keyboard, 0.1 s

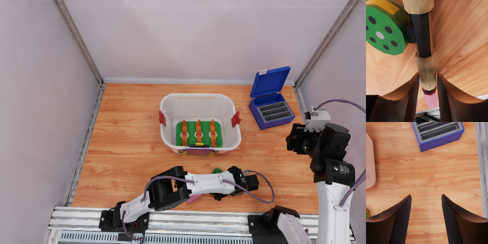R 404 709 343, 5 58 81, 100 0 -7, 44. L 110 950 219, -13 96 26, 36 29 -88, 25. Camera 970, -1 86 51, 100 1 0

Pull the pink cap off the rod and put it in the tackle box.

R> x1 L> r9 x25
